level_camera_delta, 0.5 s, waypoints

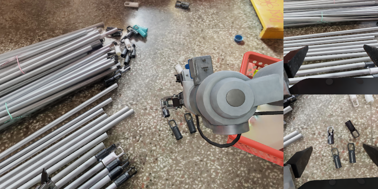R 121 528 303, -7 88 48, 99 -1 15, 97. L -282 475 56, -43 57 70, 85 0 52, 101. Camera 707, 0 85 53, 100 0 0

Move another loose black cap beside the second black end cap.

R504467468512498503504
